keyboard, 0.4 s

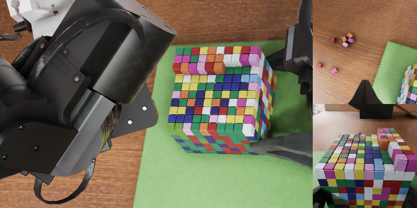R -151 670 336, -98 14 17, 17 0 99, 81. L -287 597 345, -21 77 60, 97 11 20, 0. Camera 698, -33 83 44, 93 37 0

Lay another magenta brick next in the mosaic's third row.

R> x2 L> a29 f10 w1 k11 q9 l4
